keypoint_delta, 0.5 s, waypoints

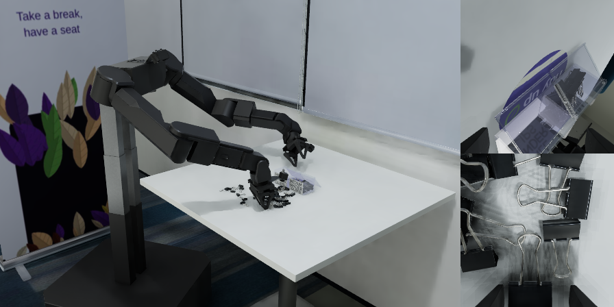R 122 788 1616, 13 99 5, 35 0 -94, 39. L 293 744 1950, 13 56 -82, 50 -75 -44, 60. Camera 802, 0 34 94, 100 0 0

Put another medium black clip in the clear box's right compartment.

R500501500507500481493500518 L500500500502497498498503502
